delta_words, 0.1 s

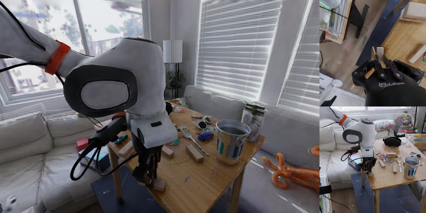R -32 334 290, 0 100 1, 34 -1 94, 23. Camera 355, -1 38 92, 100 3 0

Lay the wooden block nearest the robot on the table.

R right 7 up 27 away 4 ccw 4 close 23
